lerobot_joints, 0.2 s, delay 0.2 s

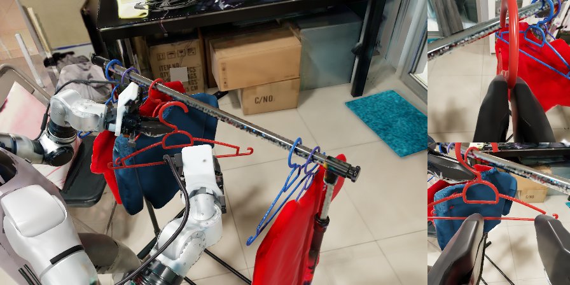R joints 12 -60 -25 -20 61 28 44, 283 -196 227, 70 68 -22, 70 -72 0, 41. L joints -48 12 -15 -25 -70 79 36, 324 -60 224, 68 -65 -33, -69 -73 1, 5. Camera -54 -559 735, 53 51 -68, 64 -77 -7
{"right_j1.pos": 12.3, "right_j2.pos": -60.2, "right_j3.pos": -25.1, "right_j4.pos": -20.1, "right_j5.pos": 60.9, "right_j6.pos": 27.6, "right_j7.pos": 43.6, "right_grip.pos": 55, "left_j1.pos": -48.1, "left_j2.pos": 12.0, "left_j3.pos": -15.2, "left_j4.pos": -25.0, "left_j5.pos": -70.2, "left_j6.pos": 79.0, "left_j7.pos": 36.4, "left_grip.pos": 6}

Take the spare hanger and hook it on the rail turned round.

{"right_j1.pos": 12.3, "right_j2.pos": -60.2, "right_j3.pos": -25.1, "right_j4.pos": -20.2, "right_j5.pos": 61.1, "right_j6.pos": 27.8, "right_j7.pos": 43.4, "right_grip.pos": 56, "left_j1.pos": -43.9, "left_j2.pos": -5.0, "left_j3.pos": -22.3, "left_j4.pos": -16.9, "left_j5.pos": -56.1, "left_j6.pos": 69.6, "left_j7.pos": 68.2, "left_grip.pos": 0}
